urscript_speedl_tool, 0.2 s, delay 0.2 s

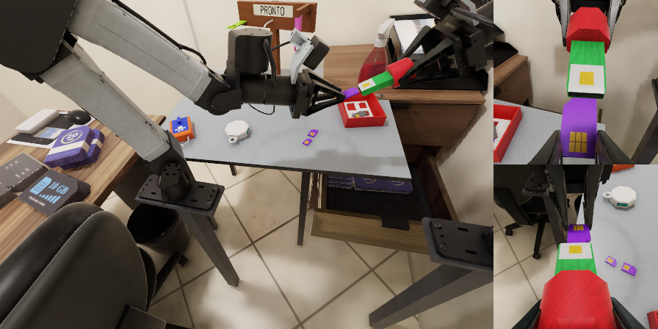R 254 220 393, -83 55 4, 7 3 100, 40. L 143 254 403, 98 20 -1, 0 -5 -100, 24. Camera 438, -10 73 68, 99 14 0

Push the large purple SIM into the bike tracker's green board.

speedl(in_tool([0.000, 0.000, 0.000, 0.00, 0.00, 0.00]), a=5) # right
rq_move(169) # right
speedl(in_tool([0.010, 0.008, 0.013, 0.00, 0.00, 0.00]), a=5) # left
rq_move(209) # left
